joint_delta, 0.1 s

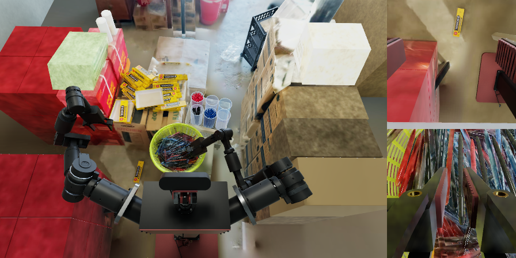R joints -81 110 95 -104 29 94 -77, 328 26 75, -4 57 -82, 98 18 8, 16. L joints 36 53 -90 -111 -79 142 -69, 379 471 356, 4 1 -100, 3 -100 -1, 86. Camera -197 -10 1442, 47 -2 -88, 0 -100 2

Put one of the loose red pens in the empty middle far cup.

R470519494494499479496501
